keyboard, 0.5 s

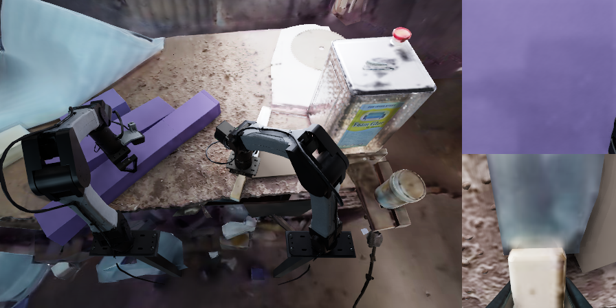R 39 857 403, 3 100 -2, 95 -4 -31, 32. L -376 830 442, 14 99 -7, 70 -15 -70, 98. Camera 885, 0 87 49, 100 1 0

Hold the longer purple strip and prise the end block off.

R> d2 f7 s1 x32 L> d1 s1
